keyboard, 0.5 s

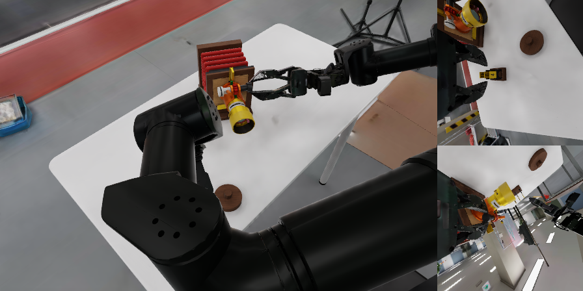R 101 627 748, -99 8 -8, -11 -88 46, 28. L -114 665 507, -21 88 43, -92 -3 -38, 48. Camera 789, 0 77 63, 100 0 0

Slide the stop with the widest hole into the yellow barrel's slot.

R> x28 L> a2 s2 q1 l1 x1
